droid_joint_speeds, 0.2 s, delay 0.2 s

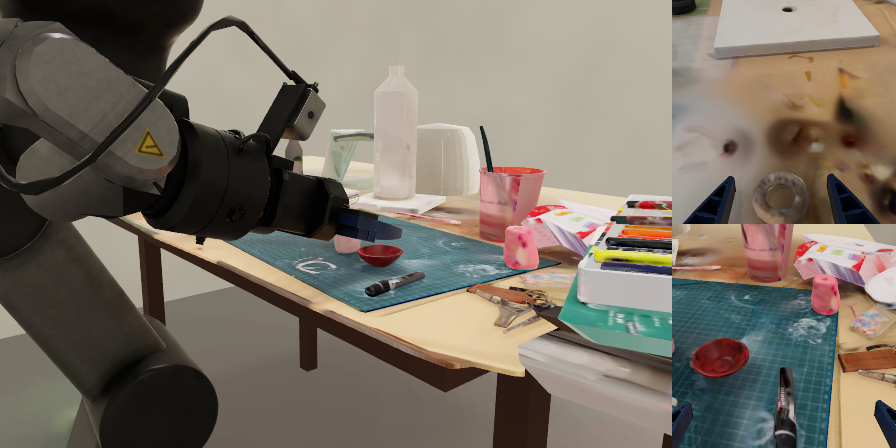R joints 65 -28 8 -127 12 -24 -68, 183 -234 89, 92 24 -31, 25 -97 0, 100. L joints 43 32 3 -101 -2 -19 56, 250 418 10, 94 2 -35, 2 -100 0, 50. Camera -142 -729 222, 51 83 -22, 85 -52 0

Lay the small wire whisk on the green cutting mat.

[0.00, 0.00, 0.00, 0.00, 0.00, 0.00, 0.00, 0.00, -0.01, 0.00, 0.00, 0.04, 0.00, -0.03, 0.00, 0.63]
